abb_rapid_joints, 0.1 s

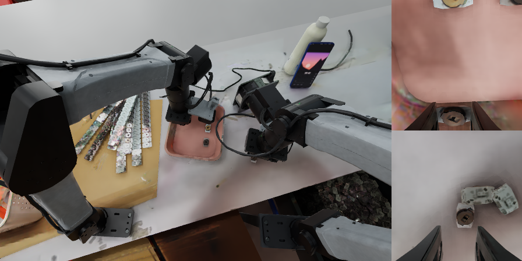R joints 28 85 47 -51 -1 40, 207 -168 43, 2 3 -100, -22 -97 -3, 30. L joints -36 116 86 -60 0 61, 308 57 51, 1 0 -100, -99 12 -1, 29. Camera 56 -4 554, 39 4 -92, 5 -100 -2
T_ROB_R: MoveAbsJ [27.7,84.9,47.5,-51.1,-0.6,40.3], vmax, fine, tool0;
T_ROB_R: g_MoveTo 29.7;
T_ROB_L: MoveAbsJ [-35.8,115.7,86.0,-59.9,-0.3,61.2], vmax, fine, tool0;
T_ROB_L: g_MoveTo 29.1;

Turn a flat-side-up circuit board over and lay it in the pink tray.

T_ROB_R: MoveAbsJ [27.8,85.4,47.4,-52.5,0.1,41.1], vmax, fine, tool0;
T_ROB_R: g_MoveTo 30.4;
T_ROB_L: MoveAbsJ [-35.7,115.7,85.9,-60.9,-0.1,60.5], vmax, fine, tool0;
T_ROB_L: g_MoveTo 24.9;
